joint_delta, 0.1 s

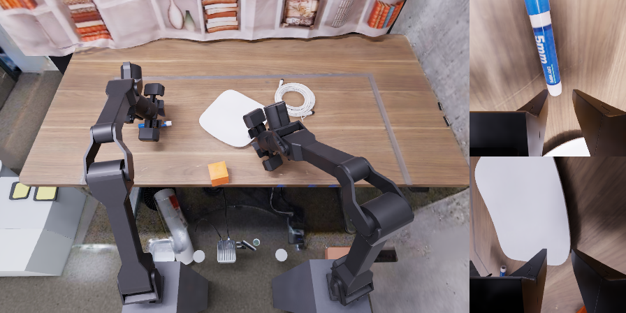R joints 23 108 67 -9 -11 83, 426 -32 61, 51 42 -75, -64 -40 -66, 23. L joints 7 133 113 -52 14 -78, 524 272 48, 33 -21 -92, 93 -8 35, 23. Camera -23 29 775, 48 -1 -88, -1 -100 0

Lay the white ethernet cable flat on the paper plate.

R500500500500500500501 L547556601395533484499
